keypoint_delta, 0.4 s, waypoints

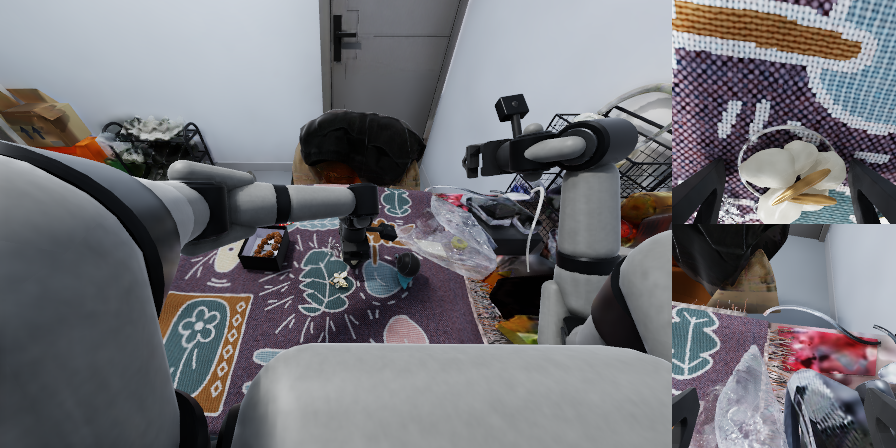R 345 286 484, 8 57 82, 99 -16 2, 89. L 45 539 399, 0 100 0, 10 0 -99, 65. Base. Camera 551, 0 72 70, 100 0 0

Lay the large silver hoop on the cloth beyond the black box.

R500500500500500500500500500 L500502500500499504501500495 B500500501
